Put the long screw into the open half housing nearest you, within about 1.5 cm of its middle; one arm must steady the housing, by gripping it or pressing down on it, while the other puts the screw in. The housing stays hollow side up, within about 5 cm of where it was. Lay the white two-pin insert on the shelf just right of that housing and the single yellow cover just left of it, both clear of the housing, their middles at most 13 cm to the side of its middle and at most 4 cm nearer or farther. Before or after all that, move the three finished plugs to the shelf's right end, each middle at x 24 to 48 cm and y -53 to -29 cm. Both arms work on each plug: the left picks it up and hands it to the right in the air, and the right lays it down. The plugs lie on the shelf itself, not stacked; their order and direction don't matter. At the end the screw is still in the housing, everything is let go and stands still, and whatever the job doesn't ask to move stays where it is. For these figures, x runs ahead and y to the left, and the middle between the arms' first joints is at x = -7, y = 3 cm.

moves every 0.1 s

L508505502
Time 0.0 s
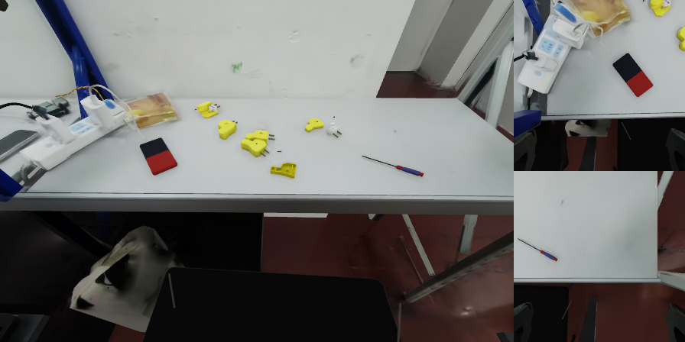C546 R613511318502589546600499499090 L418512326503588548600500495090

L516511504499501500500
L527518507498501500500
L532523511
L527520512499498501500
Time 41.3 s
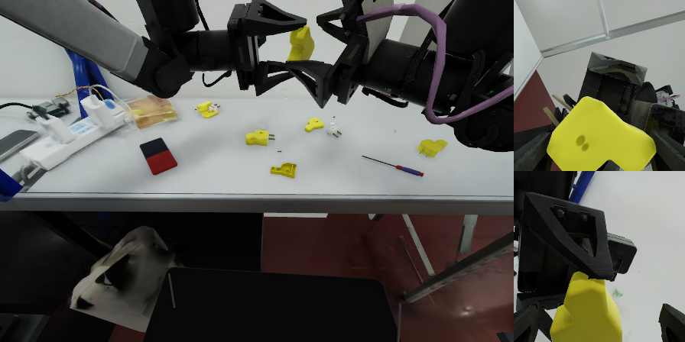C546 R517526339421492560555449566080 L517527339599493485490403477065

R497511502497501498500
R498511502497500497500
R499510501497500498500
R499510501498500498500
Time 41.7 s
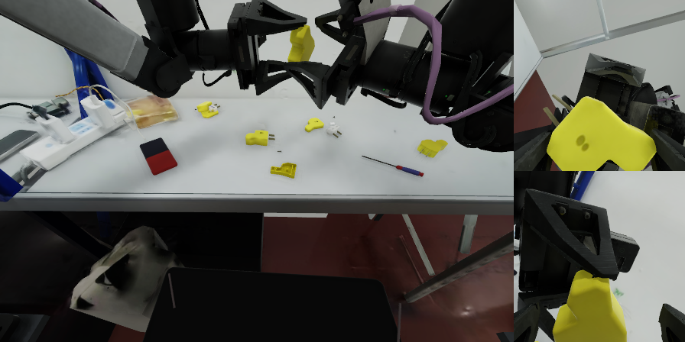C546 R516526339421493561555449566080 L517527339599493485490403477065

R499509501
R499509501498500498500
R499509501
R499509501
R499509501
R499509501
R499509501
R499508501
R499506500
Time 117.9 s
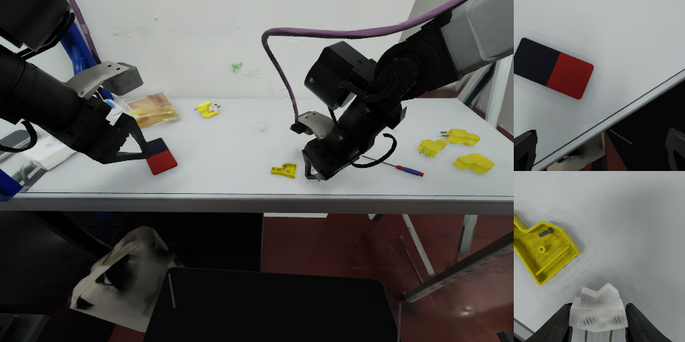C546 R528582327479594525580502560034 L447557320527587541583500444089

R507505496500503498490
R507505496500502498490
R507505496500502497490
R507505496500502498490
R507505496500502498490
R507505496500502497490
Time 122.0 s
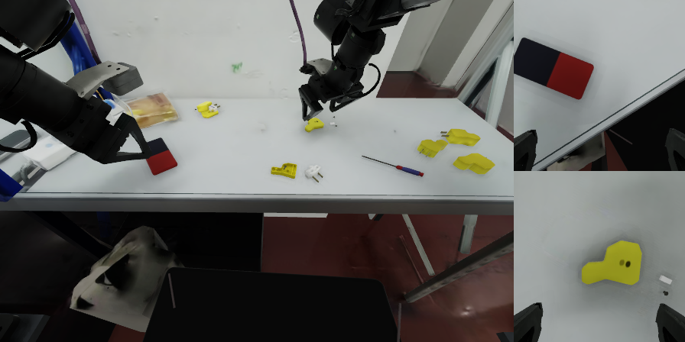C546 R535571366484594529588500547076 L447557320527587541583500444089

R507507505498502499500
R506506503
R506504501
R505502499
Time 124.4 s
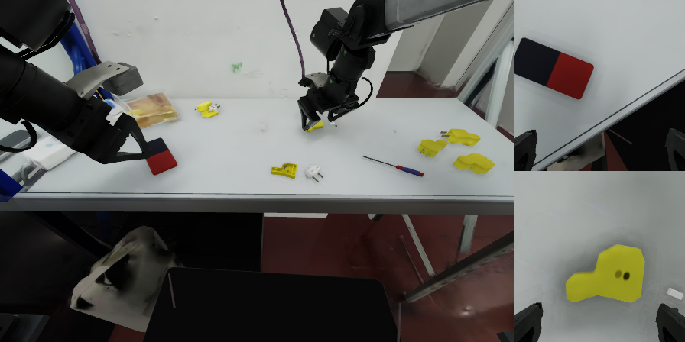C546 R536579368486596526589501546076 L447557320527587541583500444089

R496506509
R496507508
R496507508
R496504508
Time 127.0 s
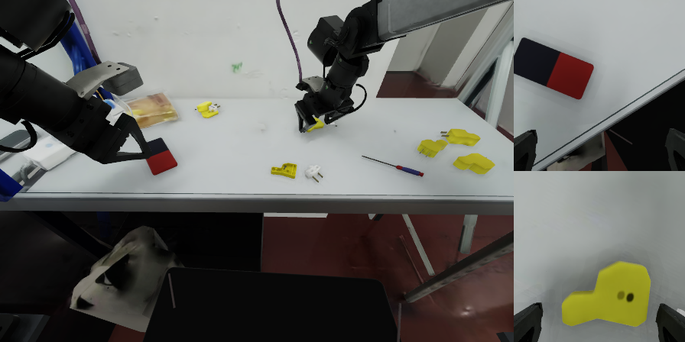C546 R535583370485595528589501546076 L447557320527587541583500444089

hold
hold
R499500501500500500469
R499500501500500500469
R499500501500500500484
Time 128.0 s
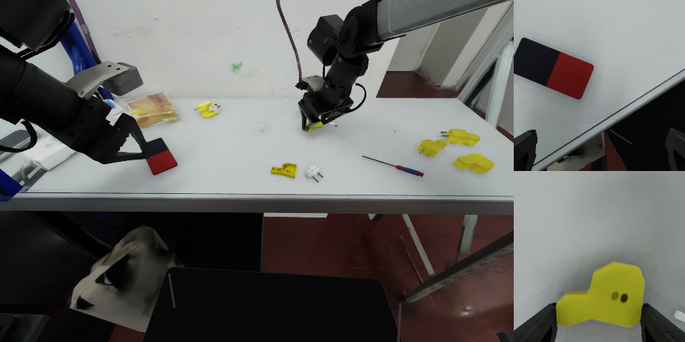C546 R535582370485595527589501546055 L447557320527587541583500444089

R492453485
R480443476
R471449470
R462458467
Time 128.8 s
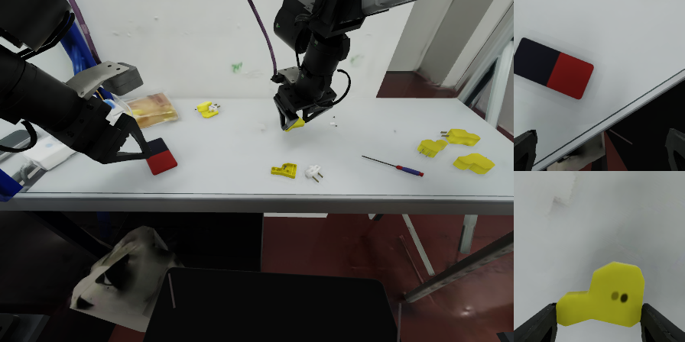C546 R520572357486596526587500548055 L447557320527587541583500444089

R472485475502504501490
R470487474502504501490
R472488476502504501490
R470492476502504501490
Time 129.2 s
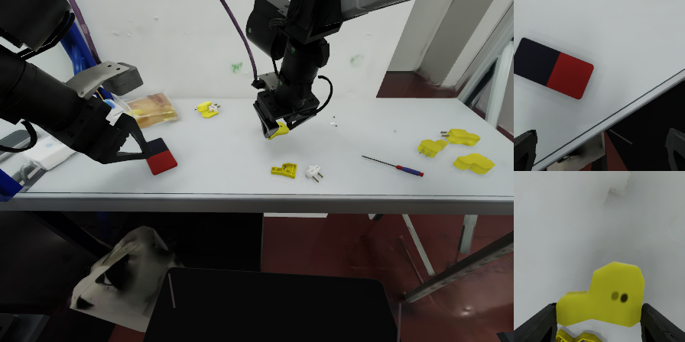C546 R508570347485595527587500548055 L447557320527587541583500444089

R470498476502504500490
R473502478501504499490
R472511476500504499490
R475514476499504498490
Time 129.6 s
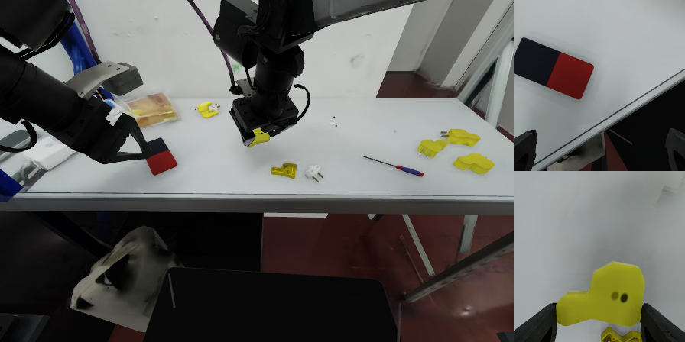C546 R497571340484595528588501548055 L447557320527587541583500444089

R478514478500504498490
R485509485500504498490
R492510490501504499490
R497512495501504499490
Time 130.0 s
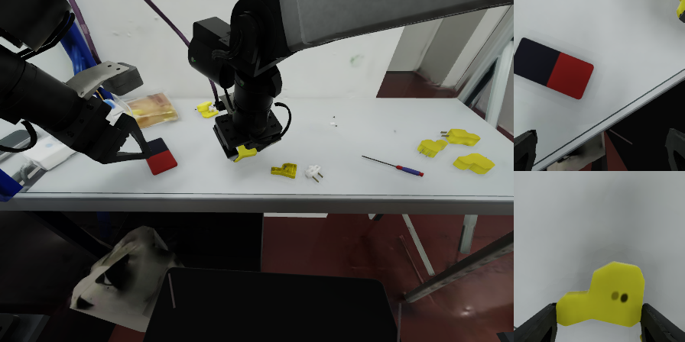C546 R491575334484595527588501548055 L447557320527587541583500444089

R498515496501503499490
R500518497500502498490
R501519497500502498490
R500517496500502498490
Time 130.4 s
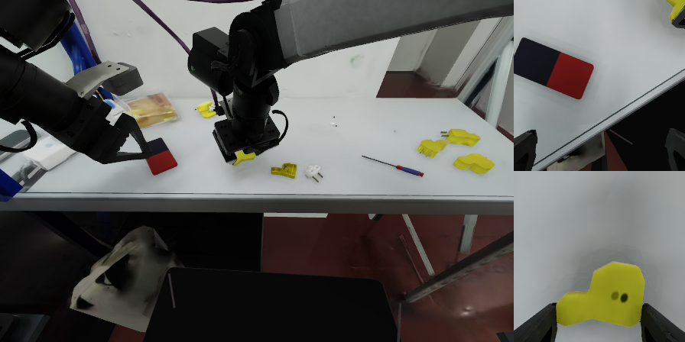C546 R490577335484595528588501547055 L447557320527587541583500444089

R500515495
R499514495
R499515494
R500513495
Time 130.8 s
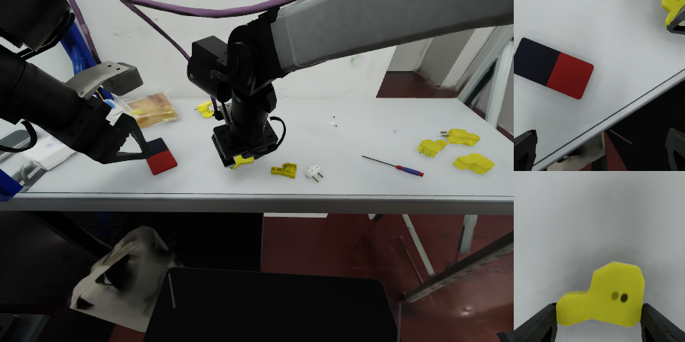C546 R489580334484595528589501546055 L447557320527587541583500444089

R502511495
R503508496
R503507496
R503506496
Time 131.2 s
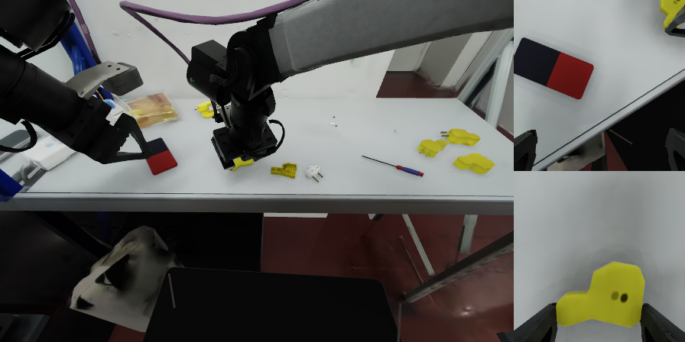C546 R489581334484595528589502546055 L447557320527587541583500444089

R503506496
R503506496
R503506496
R503506496
R503506496
R503506496
R503506496
R503506496
R503505496
R502504497
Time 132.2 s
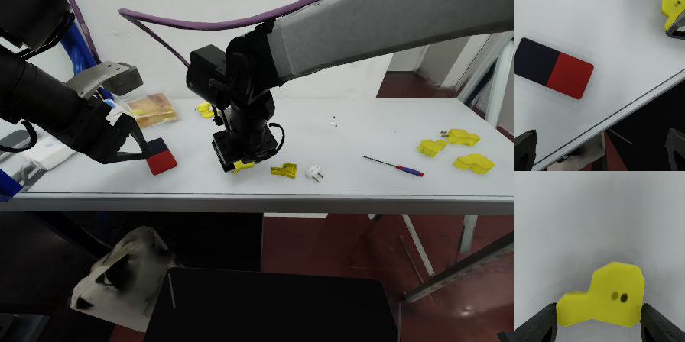C546 R489582333485595528589500546055 L447557320527587541583500444089

R501502499
hold
hold
R500500500500500500524
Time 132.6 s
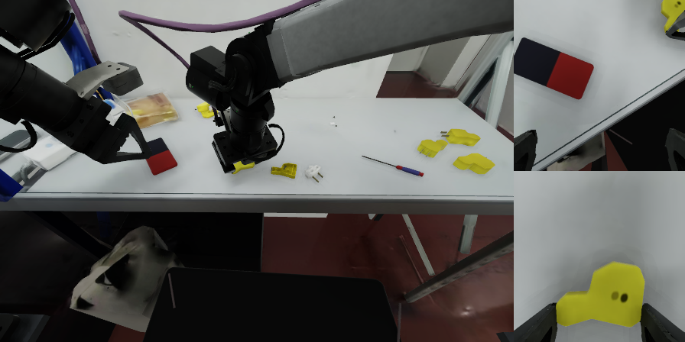C546 R490582333486595528589500545058 L447557320527587541583500444089

R500500500500500500524
R501482498500500500516
R502464496
R513446494
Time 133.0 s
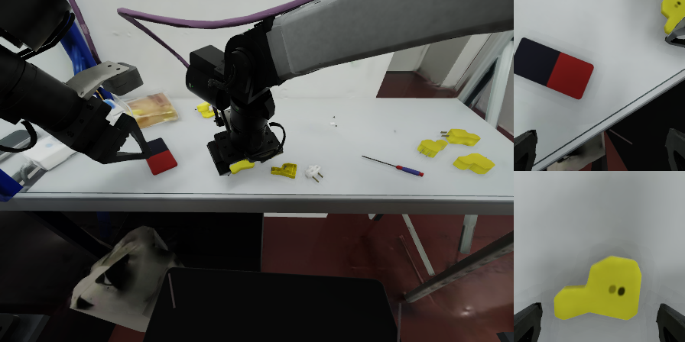C546 R490581332487595527589499545077 L447557320527587541583500444089

R521430494
R533431495502500502496
R540438496502500502500
R535458499
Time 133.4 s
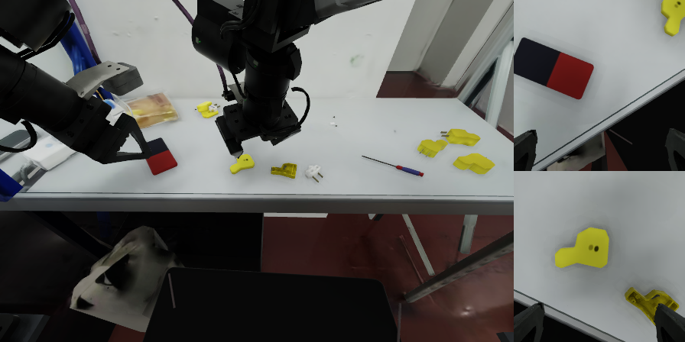C546 R497567330487595528589499545074 L447557320527587541583500444089

R535471502
R533478502
R531476500501498502500
R518472503503497504500
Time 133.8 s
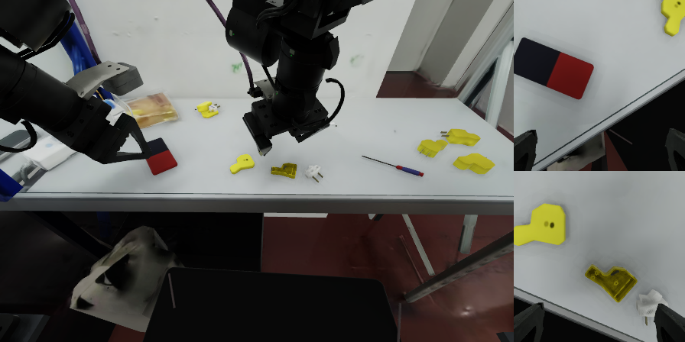C546 R509565329492596526590496543074 L447557320527587541583500444089

R512470504504497506500
R510473503503497506500
R513477501502497505500
R513477503502498504500
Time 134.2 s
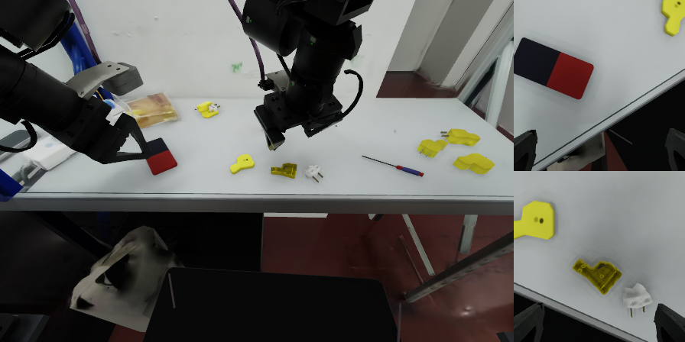C546 R514562330490596527590497544074 L447557320527587541583500444089

R510477503502498504500
R508478502502498505500
R509479501502498504500
R510479501502498504500
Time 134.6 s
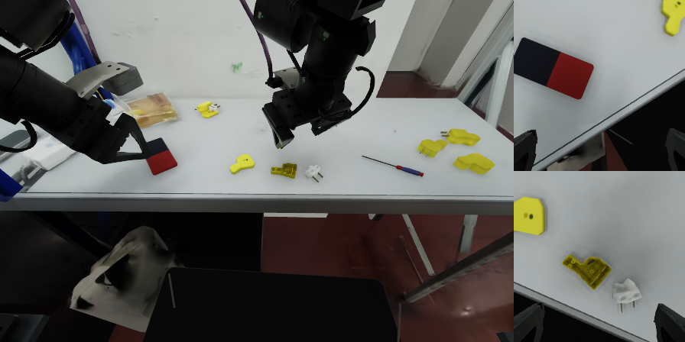C546 R517562330490596527590497544074 L447557320527587541583500444089

R507478501502498505500
R505479501502498505500
R502480501502498505500
R500481502502498504500
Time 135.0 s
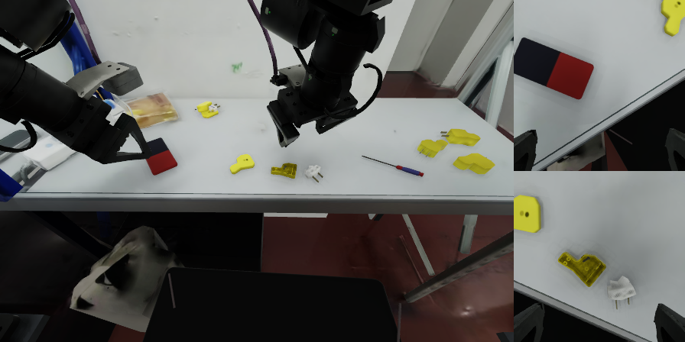C546 R518561330490596527590497544074 L447557320527587541583500444089

R500481501502498504500
R500481501502498504500
R500481501502498504500
R500481501502498504500
R500481501502498504500
R501483501502499504500
R501489501501499503500
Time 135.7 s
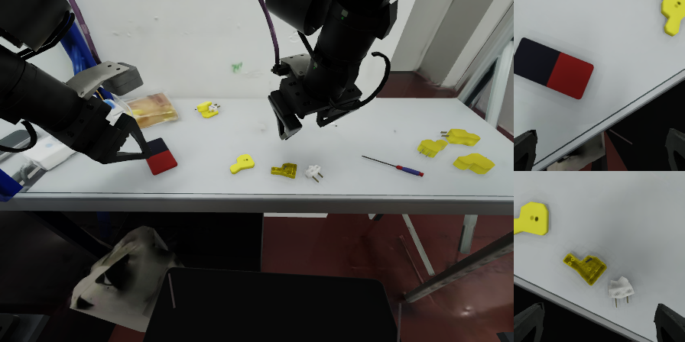C546 R518556330486595529589499545074 L447557320527587541583500444089

R501496500
R500502500
R500503499
R500503500
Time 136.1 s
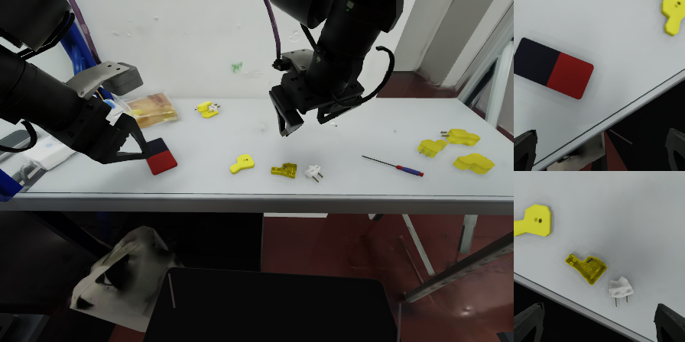C546 R518555330485595529589500546074 L447557320527587541583500444089

R500503500
R501503500
R501503500
R501503500
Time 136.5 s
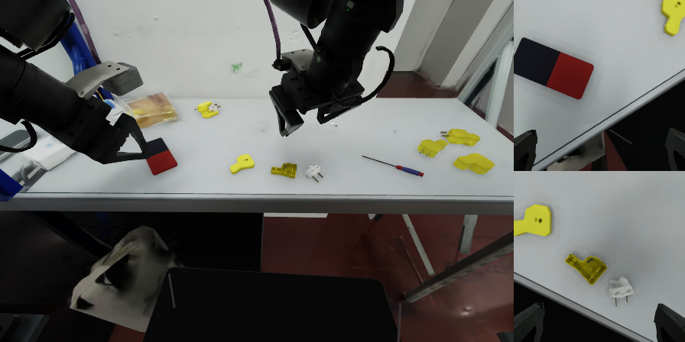C546 R518555330485595529589500546074 L447557320527587541583500444089

R501503500
R500503500
R500503500
R500503500
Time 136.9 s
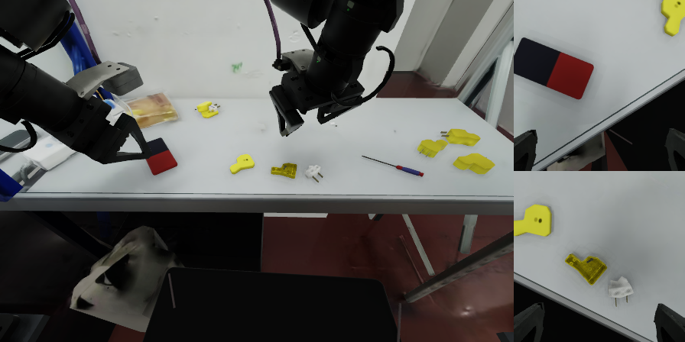C546 R518555330485595529589500546074 L447557320527587541583500444089

R500503499
R500503500
R500503500
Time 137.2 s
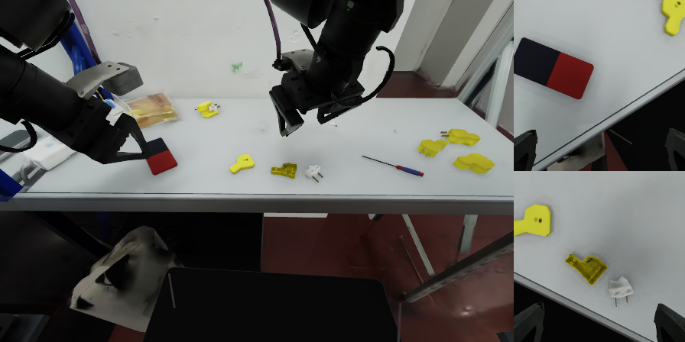C546 R518555330485595529589500546074 L447557320527587541583500444089

R500503500
R500503500
R500503500
R500503500
R500503500
done
